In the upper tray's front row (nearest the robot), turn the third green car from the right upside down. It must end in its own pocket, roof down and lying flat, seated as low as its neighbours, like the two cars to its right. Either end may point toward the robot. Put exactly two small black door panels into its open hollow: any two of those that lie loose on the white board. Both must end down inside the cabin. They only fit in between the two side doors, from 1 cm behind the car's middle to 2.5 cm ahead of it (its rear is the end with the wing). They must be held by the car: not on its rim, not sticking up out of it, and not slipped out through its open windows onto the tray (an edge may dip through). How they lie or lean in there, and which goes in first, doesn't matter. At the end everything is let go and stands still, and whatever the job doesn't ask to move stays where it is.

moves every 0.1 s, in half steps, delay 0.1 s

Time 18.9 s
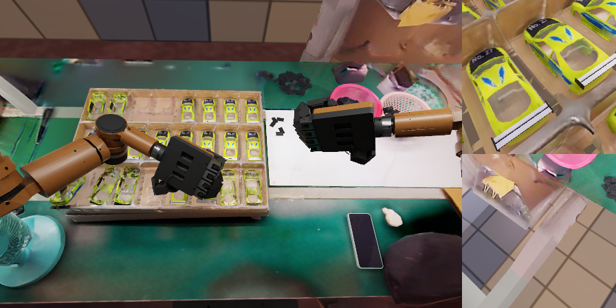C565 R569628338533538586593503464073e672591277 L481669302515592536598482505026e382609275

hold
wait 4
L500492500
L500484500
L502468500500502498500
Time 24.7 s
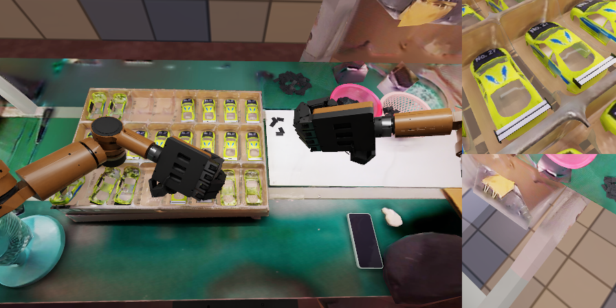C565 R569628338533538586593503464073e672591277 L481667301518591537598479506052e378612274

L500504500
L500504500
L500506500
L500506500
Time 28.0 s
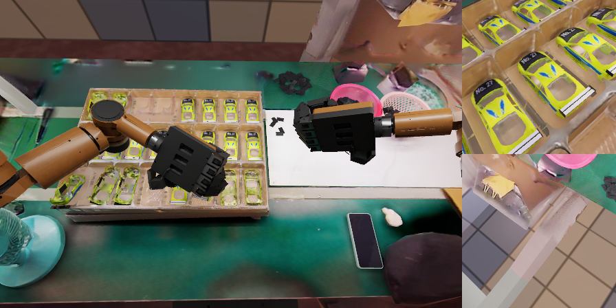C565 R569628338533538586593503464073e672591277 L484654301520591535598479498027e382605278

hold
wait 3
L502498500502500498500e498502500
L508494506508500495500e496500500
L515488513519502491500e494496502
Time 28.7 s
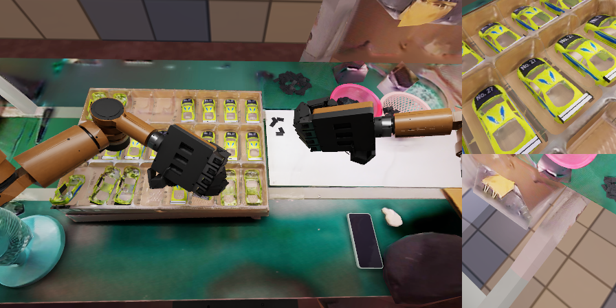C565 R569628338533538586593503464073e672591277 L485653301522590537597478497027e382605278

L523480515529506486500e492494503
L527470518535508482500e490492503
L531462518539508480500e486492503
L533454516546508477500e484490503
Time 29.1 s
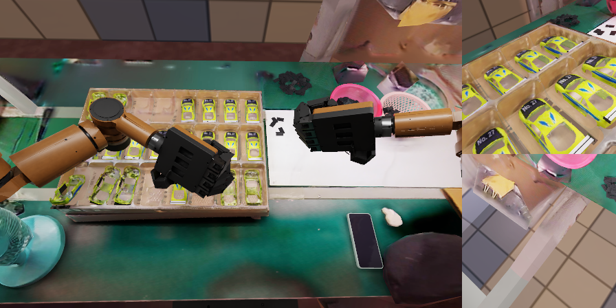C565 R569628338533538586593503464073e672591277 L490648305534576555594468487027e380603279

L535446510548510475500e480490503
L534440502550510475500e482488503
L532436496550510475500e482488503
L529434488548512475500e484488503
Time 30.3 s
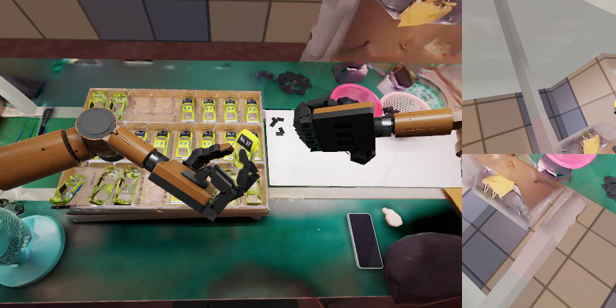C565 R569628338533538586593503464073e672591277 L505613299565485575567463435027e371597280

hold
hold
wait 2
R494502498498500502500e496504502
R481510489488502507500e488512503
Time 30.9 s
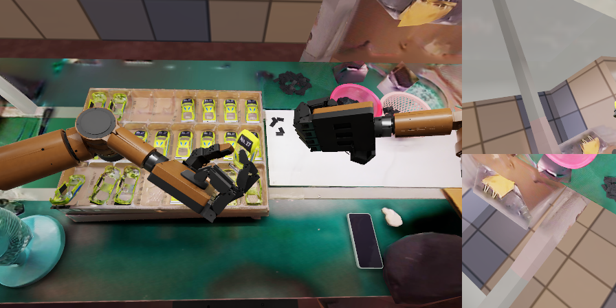C565 R568628338532539586593503464073e671592278 L505613299565485575566463435027e371597280

R461520478475504516500e480524505
R444526468462504526500e472538502
R429528455450506535500e464550500
R413524444439508542500e458558495
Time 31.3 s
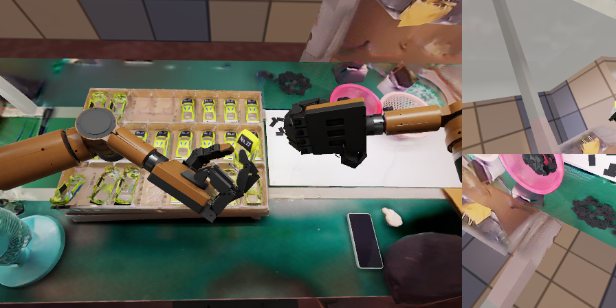C565 R559633332527562574591508460073e666598278 L505613299565484574566463435027e371597280

R406518436431510546500e451566489
R402506432423512551500e447574481
R402492432416514555500e446576471
R410482440410514557500e444578462
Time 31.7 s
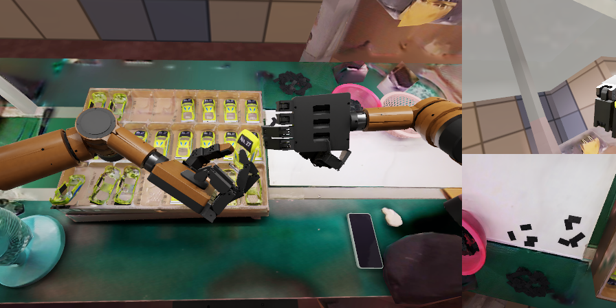C565 R539635318501596528583514445073e656612274 L505613299565484574566463435027e371597280

R421476453408516556500e445576454
R436472470408518554500e447570449
R453476485413516553500e449564445
R468484498417516547500e453556443
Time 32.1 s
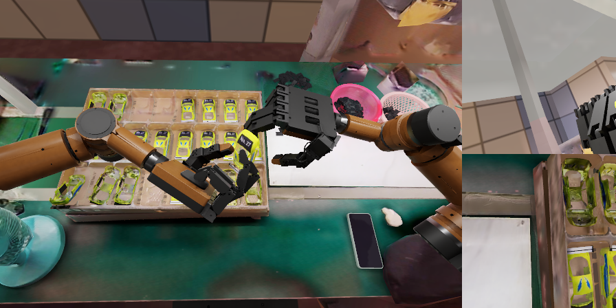C565 R523630310460585464570503429073e645627265 L505613299565484574566463435027e371597280

R479494509425516539500e461546445
R489502513440514532500e469536454
R495508512456510523500e476524464
R498506506475506514500e485514479
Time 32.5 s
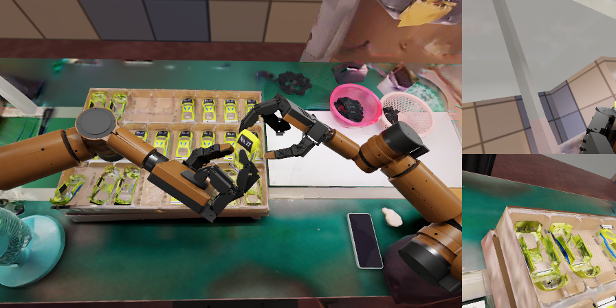C565 R519628311436544437564484425073e637636255 L505613299565484574566463435027e371597280

R500502502490502505500e495506492
hold
hold
hold
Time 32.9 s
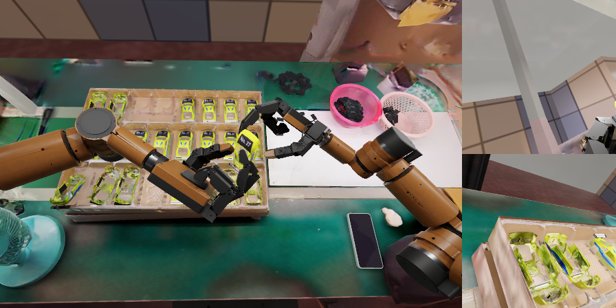C565 R519629312434536435563481425073e636637253 L505613299565484574566463435027e371597280

hold
R495498492
R489494485
R487494481
R489496483
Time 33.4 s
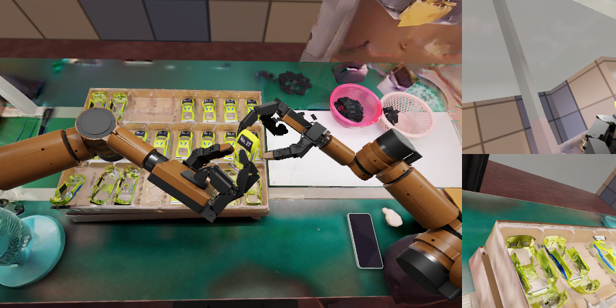C565 R518628310434536435563481425073e635638252 L505613299565484574566463435027e371597280

R489496485
R491496487
R493496490
R493496492
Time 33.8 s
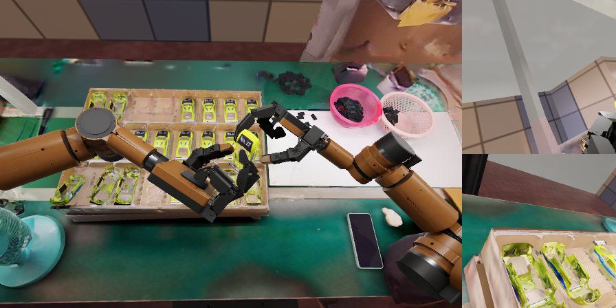C565 R516627307434536435563481425073e635638250 L505613299565484574566463435027e371597280

R493498492
R493498492
R492498494
R494498494
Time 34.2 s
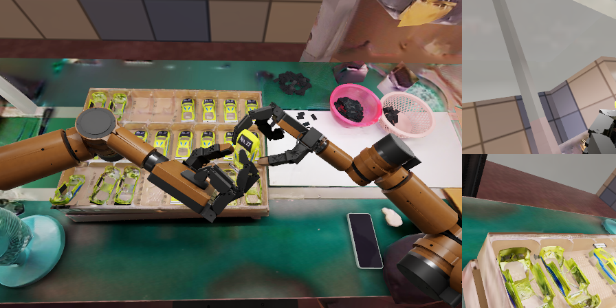C565 R514626306434536435563481425073e635639250 L505613299565484574566463435027e371597280

R494498494
R494498494
R496498496
R498500498
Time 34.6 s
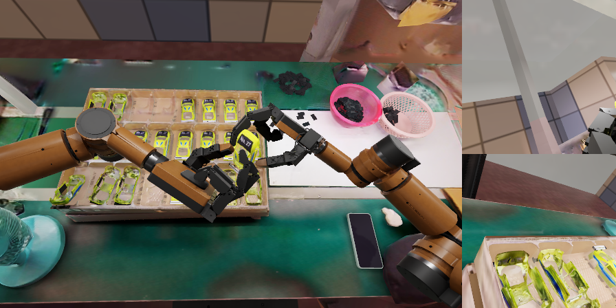C565 R513626304434536435563481425073e634639249 L505613299565484574566463435027e371597280

R498500496
R496498496
R496498496
R496498498
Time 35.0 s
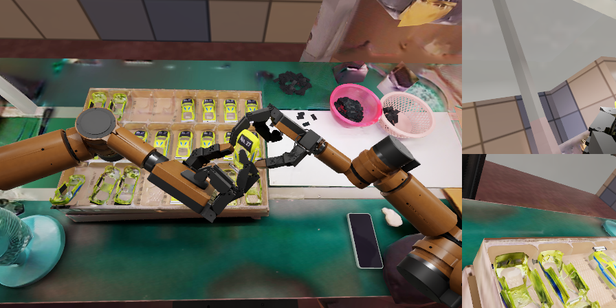C565 R512626304434536435563481425073e634639249 L505613299565484574566463435027e371597280

R496500498
R496500496
R496498496
R496498496e506496506
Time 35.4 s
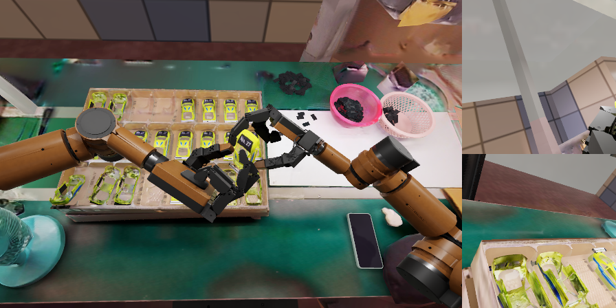C565 R512625303434536435563481425073e634639249 L505613299565484574566463435027e371597280

R496500500500500500484e503496508
R498502504500500500484
hold
R498500502500500500483
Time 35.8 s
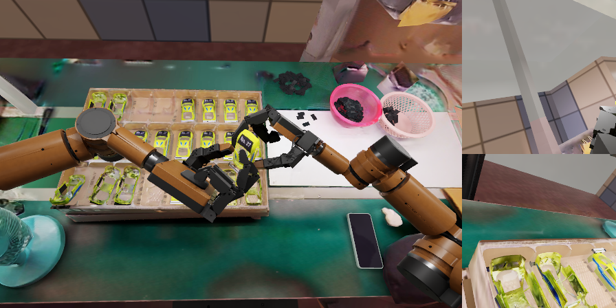C565 R511626303434536435563481425056e634639250 L505613299565484575566463435027e371597280

R498500502500500500482
hold
hold
hold
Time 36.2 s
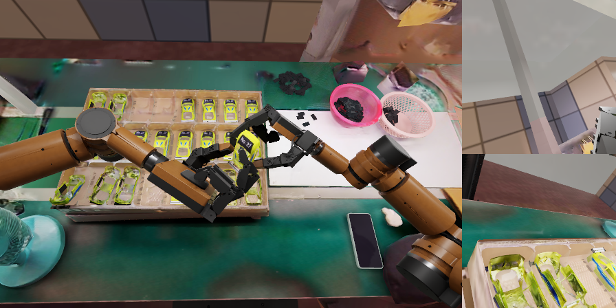C565 R511626303434536435563481425040e634638250 L505613299565484575566463435027e371597280

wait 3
L500500500500500500518
L500500500500500500518
L500500500500500500506
hold
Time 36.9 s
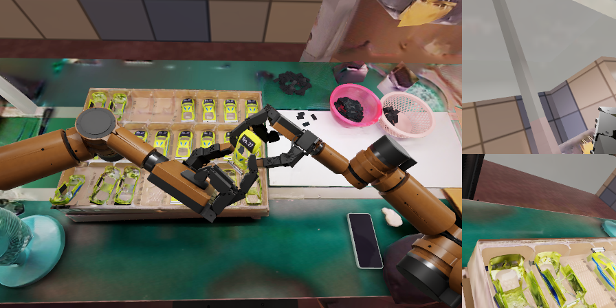C565 R511626303433536435563481425040e634638250 L505613299565484574566463435046e371597280

hold
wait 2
L500500498500500500513
L498500498500500500513
L492498494500500500508
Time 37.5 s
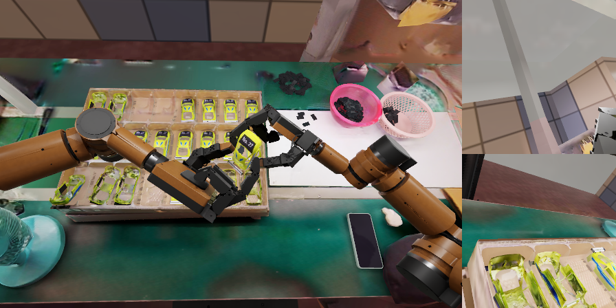C565 R511626303433536435563481425040e634638250 L505612299565484574566463435056e370597280

L487496487
L477480479500500500506
L470464472500500500505e460496494
L466446470496500504500e460484496
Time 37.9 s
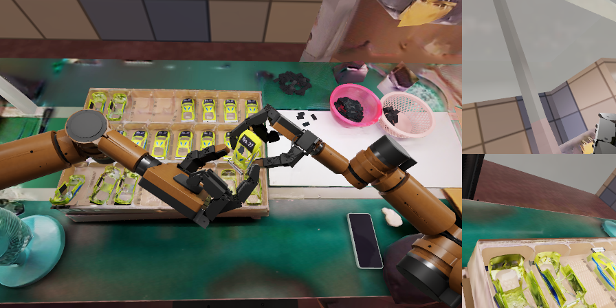C565 R511626303433536435563481425040e634638250 L501609295565485575566463435066e366595280

L466434472490502505500
L473430476486504507500
L479430481483504509500
L489458489492502505500
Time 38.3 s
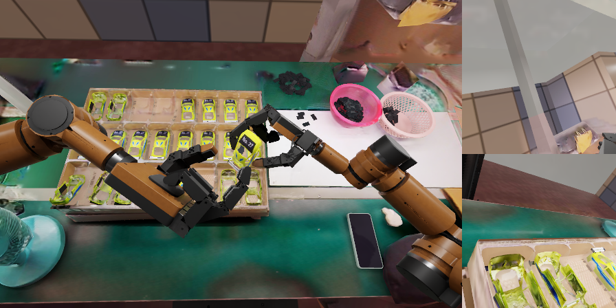C565 R511626303433536435563481425040e634638250 L495596289567496574567460438067e360590280

L496488498e502508498
Le504518498
hold
L500502500498500500500e502502500
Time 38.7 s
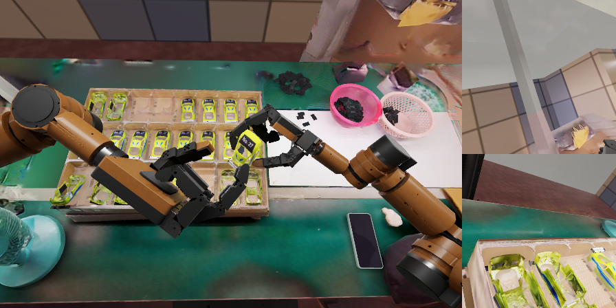C565 R511626303433536435563481425040e634638250 L494593289567498574568460438067e359588281

L498508502490500503500e504506500
L492514503479502509500e508508500
L488520503471502512500e510510501
L486524501465502516500e512514501
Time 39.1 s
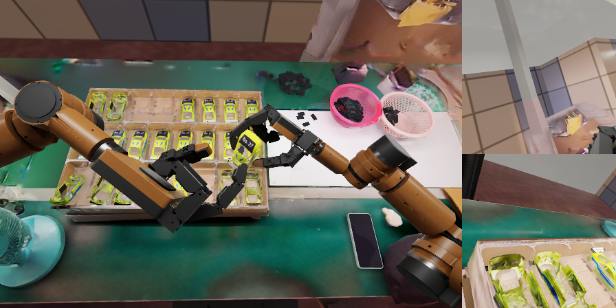C565 R511626303433536435563481425040e634638250 L493595289567510573569456442067e360589281

L480526499459502517500e514516501
L474524494455504519500e514516499
L469522490451506521500e518518499
L465518486451508521500e518520499
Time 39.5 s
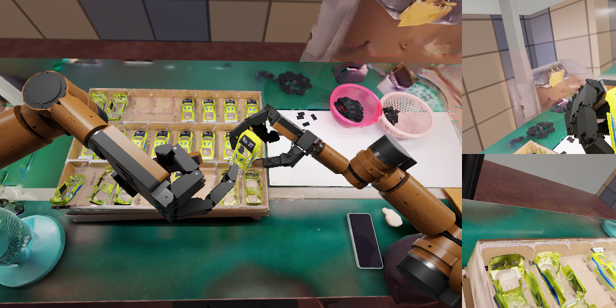C565 R511626303433536435563481425040e634638250 L488601288565543562575450456067e363592281

L459514481451510521500e518518499
L455510479451510521500e516518499
L453504477455512519500e516518497
L451500477459512517500e516518497
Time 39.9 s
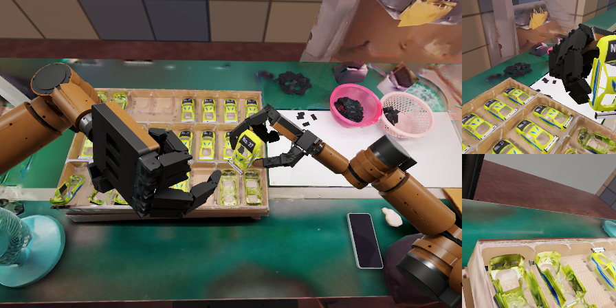C565 R511626303433536435563481425040e634638250 L478604283559573535581449469067e367595281

L453496479461512516500e514516497
L457496481467512514500e512514497
L465496486475510510500e510512499
L473496490482506507500e506510498
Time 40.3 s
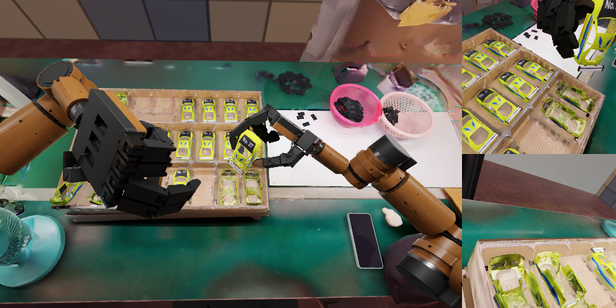C565 R511626303433536435563481425040e634638250 L468603278552585508584452475067e370598280

L482498493490504505500e502506498
L494500498e502502500
hold
hold
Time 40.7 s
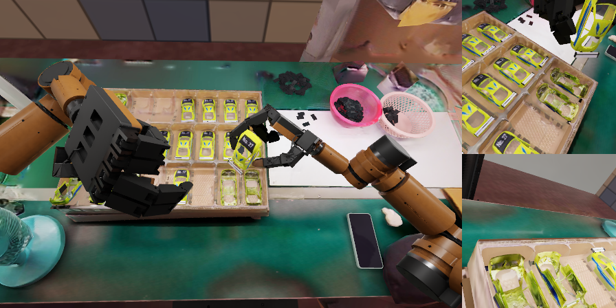C565 R511626303433536435563481425040e634638250 L465603277549587502585453476067e371599280

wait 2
R494502494504498498500e500498504
R477510481515494491500e489494511
R454520467527488484500e475488520
R437530454539482478500e462480530
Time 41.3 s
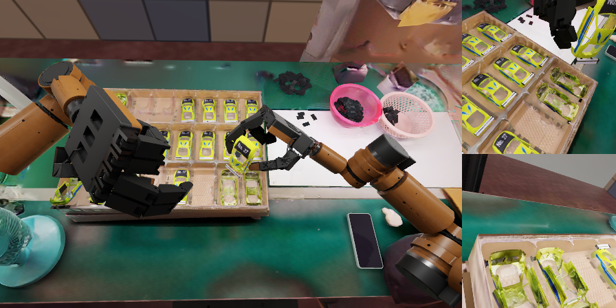C565 R507627300438545436565484426040e632637252 L465603277549587502585453476067e371599280

R429540447550480473500e454474535
R429550447560476468500e447466539
R433556456568474466500e441460540
R439558474576474465500e439454540
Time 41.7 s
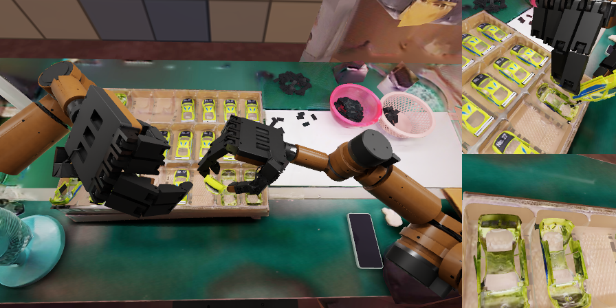C565 R493638290461580454575498433039e622631259 L465603277549587502585453476067e371599280

R450554493578474465500e438450536
R463546514580476465500e440446532
R472534532578478467500e446446527
R479518547574482471500e449448521
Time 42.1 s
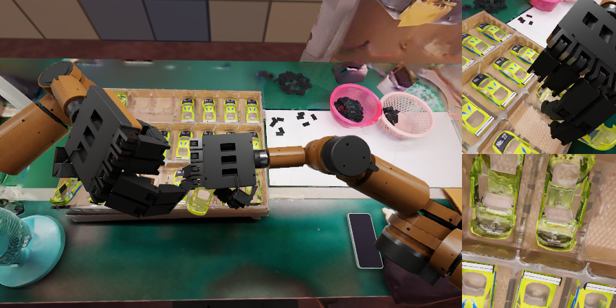C565 R484649291490599505587511452039e609621266 L465603277549587502585453476067e371599280

R485504553566486474500e457452515
R489494551554488477500e463458512
R491490542541492485500e471468508
R495490524525496492500e486482503
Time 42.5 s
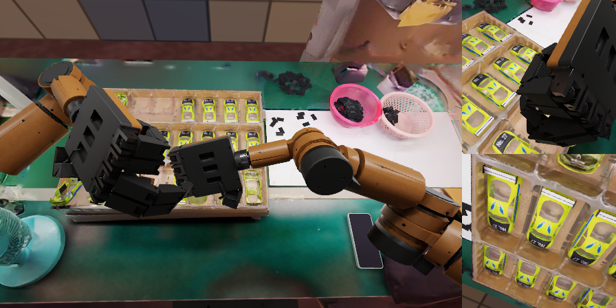C565 R481650302506588548593513466039e601612270 L465603277549587502585453476067e371599280

R500496508508498497500e494494502
hold
hold
hold
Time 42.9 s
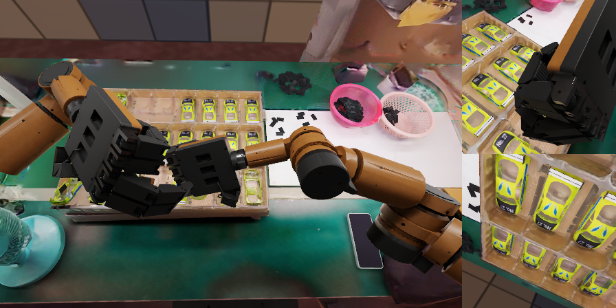C565 R480649304507584554594513468039e599610270 L465603277549587502585453476067e371599280

hold
R498510502e498502498
R498534502e493508490
R498560502e489516481
R498574498e487520477
R498570494e487518477
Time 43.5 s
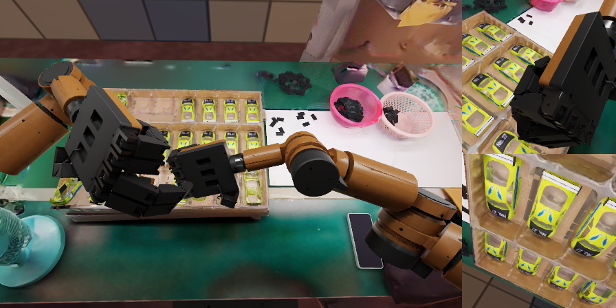C565 R480658305507583555594513469039e598612268 L465603277549587502585453476067e371599280

R500548494e491512485
R500520496e496504494
R500504498
hold
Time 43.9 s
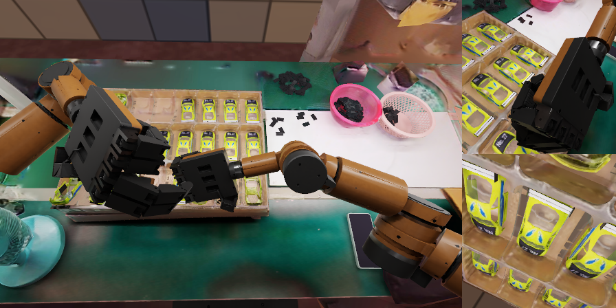C565 R480666304507584554594513469039e596614265 L465603277549587502585453476067e371599280

hold
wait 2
R500502500
R500504500
R500506500
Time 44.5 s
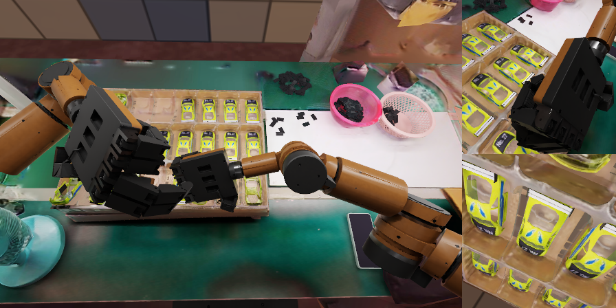C565 R480666304507584554594513469039e596614265 L465603277549587502585453476067e371599280

R500506500
R500500500
R500500500
hold
